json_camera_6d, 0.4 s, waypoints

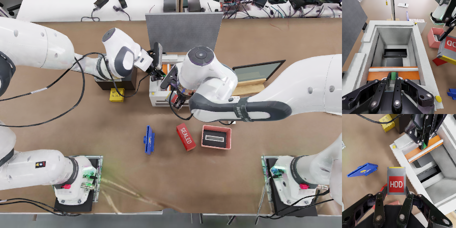R 48 -54 805, -10 31 95, 52 -79 31, 56. L -42 -197 920, 55 27 79, -1 95 -32, 14. Camera 938, -2 -32 -95
{"right": {"position": [0.048, -0.054, 0.805], "rotation": [-0.848, -0.524, 0.078, 0.520, -0.794, 0.314], "gripper": 0.056}, "left": {"position": [-0.042, -0.197, 0.920], "rotation": [0.832, -0.171, -0.527, -0.007, 0.948, -0.317], "gripper": 0.014}}

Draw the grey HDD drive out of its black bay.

{"right": {"position": [0.036, 0.000, 0.789], "rotation": [-0.737, -0.664, 0.125, 0.671, -0.699, 0.245], "gripper": 0.016}, "left": {"position": [-0.042, -0.197, 0.920], "rotation": [0.836, -0.173, -0.520, -0.002, 0.948, -0.319], "gripper": 0.000}}
